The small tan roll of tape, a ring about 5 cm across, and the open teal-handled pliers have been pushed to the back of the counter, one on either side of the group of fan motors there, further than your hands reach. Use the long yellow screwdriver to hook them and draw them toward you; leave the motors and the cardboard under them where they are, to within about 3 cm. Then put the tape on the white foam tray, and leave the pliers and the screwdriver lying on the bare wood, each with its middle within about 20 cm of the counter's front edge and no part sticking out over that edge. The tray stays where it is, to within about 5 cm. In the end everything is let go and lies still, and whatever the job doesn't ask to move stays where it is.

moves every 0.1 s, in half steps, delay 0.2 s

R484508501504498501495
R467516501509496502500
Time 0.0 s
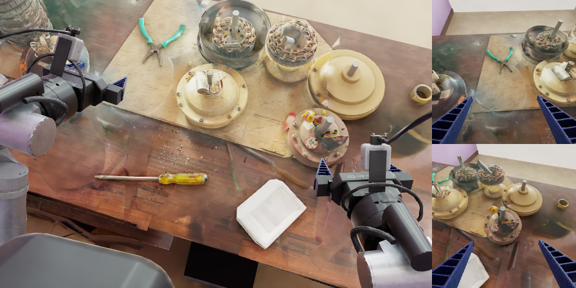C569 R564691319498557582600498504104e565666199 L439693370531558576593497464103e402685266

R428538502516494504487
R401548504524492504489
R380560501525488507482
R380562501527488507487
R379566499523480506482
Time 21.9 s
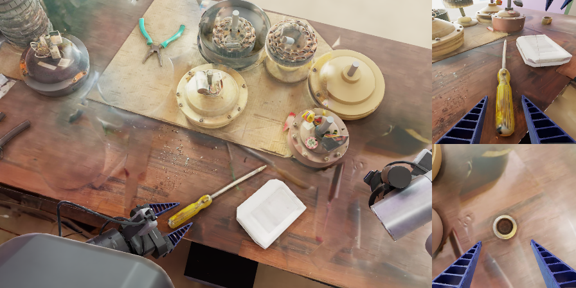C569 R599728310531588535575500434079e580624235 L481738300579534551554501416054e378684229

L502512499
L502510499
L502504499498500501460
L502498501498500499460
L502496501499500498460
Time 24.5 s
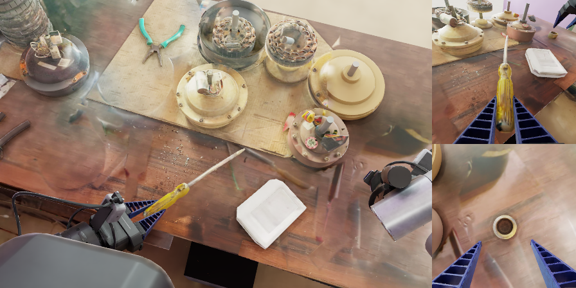C569 R599728310531588535575500434079e580624235 L466723302575537555564484424025e367676222

L390458530468468484490
L414458539466468485490
L434460544465468485490
L460458557468468482490
L477460565468470482490
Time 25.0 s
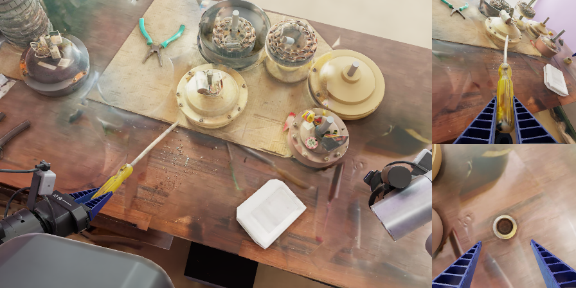C569 R599728310531588535575500434079e580624235 L440713310564546562577454455025e357665217

L494458574468470482490
L504458580468470482490
L517458587467470480490
L520464592465468481490
L529464600468470482490
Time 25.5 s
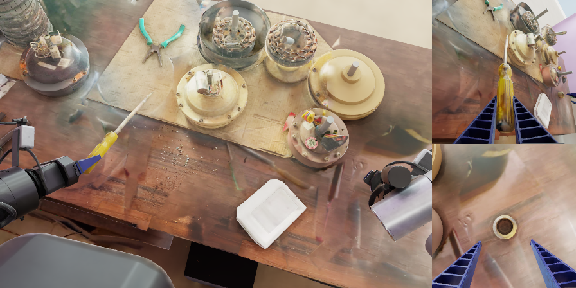C569 R599728310531588535575500434079e580624235 L436704326554558561575434497025e364675231

L534466605468470482490
L536468610465470481490
L537470612465472481490
L534472619465472481490
L531474622463470479490e585444621
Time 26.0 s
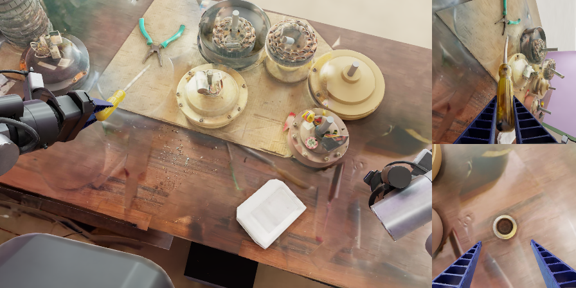C569 R599728310531588535575500434079e580624235 L443697352547568556558428539025e379678265

L525476622463470479490e584428611
L522478621465470481490
L517486601471476486490
L513490582476482488490
L507496554483488492490
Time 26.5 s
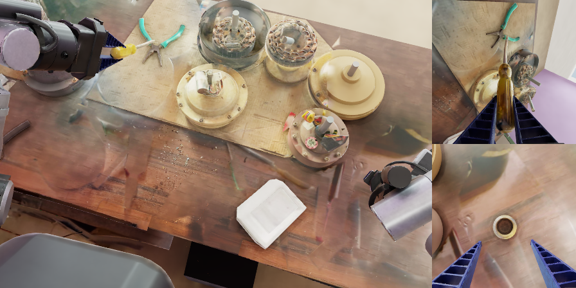C569 R599728310531588535575500434079e580624235 L449691382546576546532438572025e397662293

L504494534488492495490
L502500514493496498490
L501498504
hold
hold
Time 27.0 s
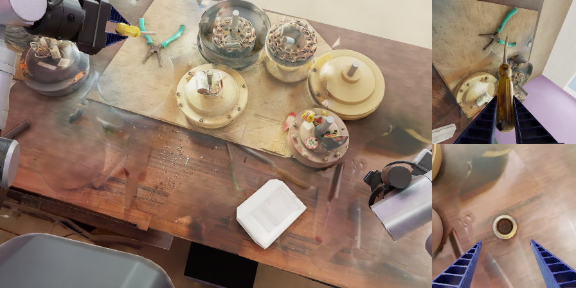C569 R599728310531588535575500434079e580624235 L450689393546579541522445581025e405646302

hold
hold
L502508501
L505516503
L507526504501502498490
L507528504
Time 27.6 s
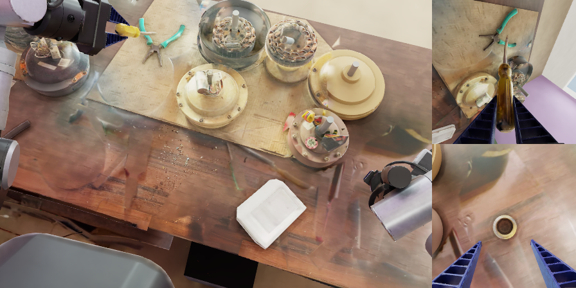C569 R599728310531588535575500434079e580624235 L450690393546579541522445581025e405646302

L505530503
L505530503
L505522503
L504514501
L503510497
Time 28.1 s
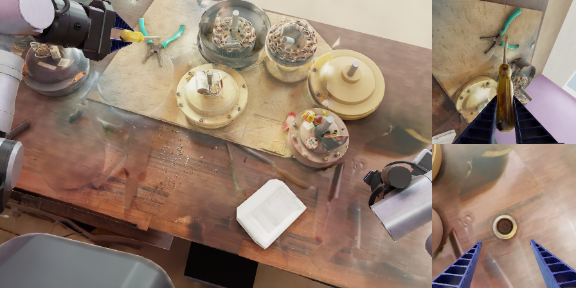C569 R599728310531588535575500434079e580624235 L451697394547578541522444580025e406647302

L503508495
L501508496
L501508496
L501508496
L501508496
L501508496
L501506496
L497506490
L494506485499504502490
L482504474499508502490
L471502465496508501490
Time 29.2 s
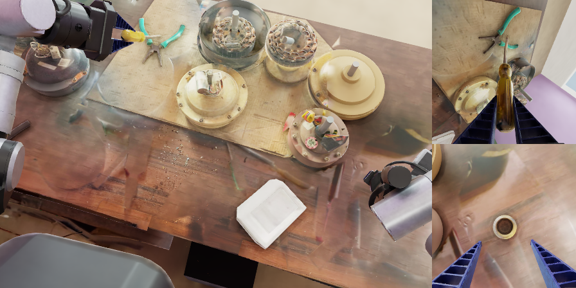C569 R599728310531588535575500434079e580624235 L452697394548577542522443579025e406648302

L464502461496508501490
L463502459497510503490
L463502457497510503490
L462502455497508503490
L461502451499508502490
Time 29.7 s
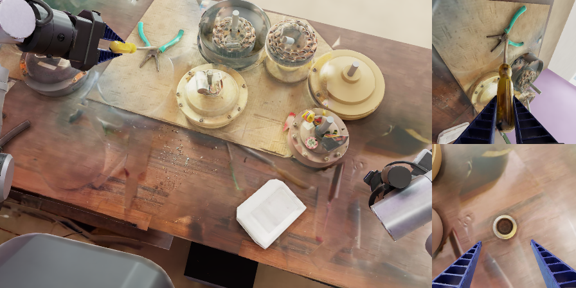C569 R599728310531588535575500434079e580624235 L446696385551578536529445578025e399654298

L460502447498508501490
L460502441
L461502438499504502490
L462502434
L462504432
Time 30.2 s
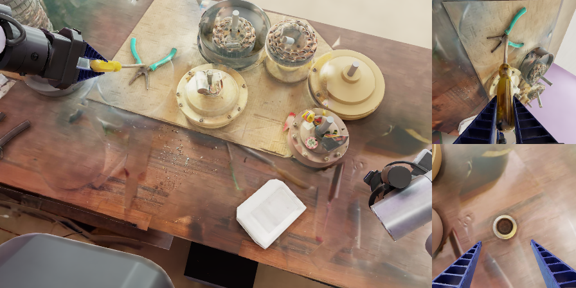C569 R599728310531588535575500434079e580624235 L437696372553579532534446577025e390662291

L475504455
L477504455e455510465
L471504442e443510454
L475506457
L477504455
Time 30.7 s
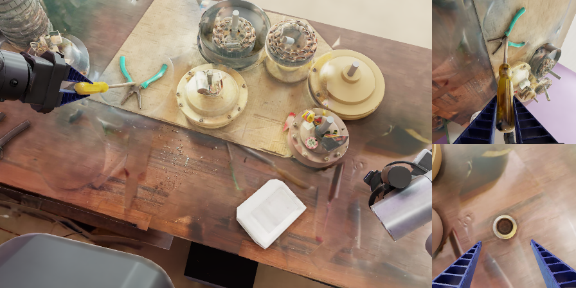C569 R599728310531588535575500434079e580624235 L430696358553579531535446577025e381669281

L472504439499498502490
L478504454e453498459
L482504451498496501490e449494454
L478506438
L484506453499498502490
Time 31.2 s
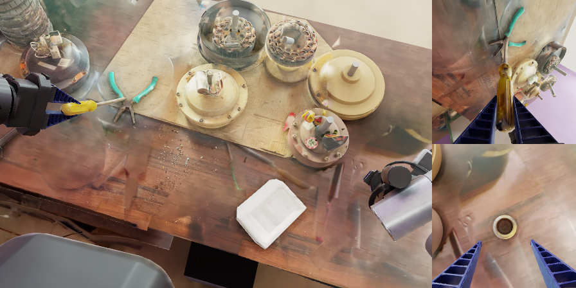C569 R599728310531588535575500434079e580624235 L425696347552579532534446577025e372671271

L486508452499494502490
L485508434499492502490e464502433
L489506449e464492448
L486506450501498502490
L482508439502496499490
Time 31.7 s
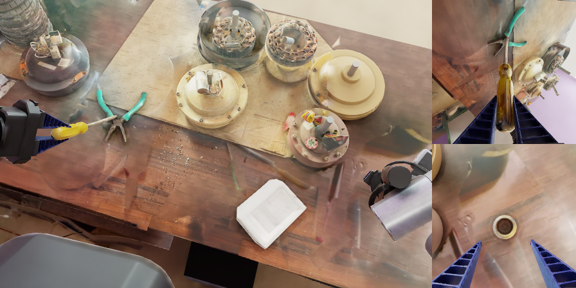C569 R599728310531588535575500434079e580624235 L422697334551579535530446579025e365673257

L488506451
L486506450500498500490
L480508437502498499490e486496423
L486508452e487492439
L484508453
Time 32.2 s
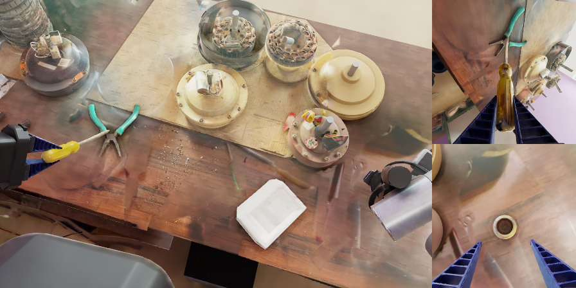C569 R599728310531588535575500434079e580624235 L418697321550578538527445579025e361673243

L478508440502500501490
L480508445
L488506464
L498482494
L506458515
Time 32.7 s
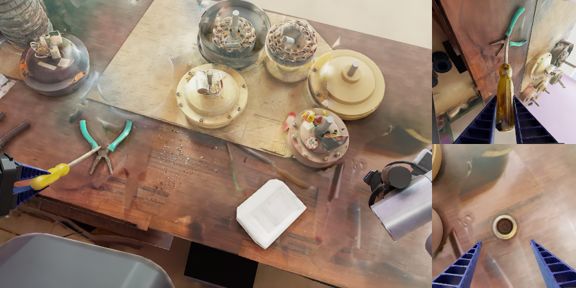C569 R599728310531588535575500434079e580624235 L414698310550577540527442577025e360672228

L507438517
L503432512
L502458506
L501484504
hold
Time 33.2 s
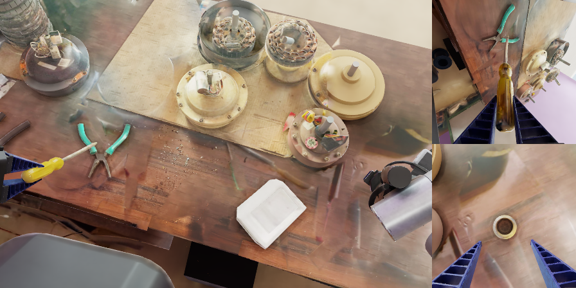C569 R599728310531588535575500434079e580624235 L415688311550578539527444578025e356669235

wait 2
L505500496506508500490
L509506493511514501490
L518516489518524503490
L525522485524534505490
L525528486526540505490
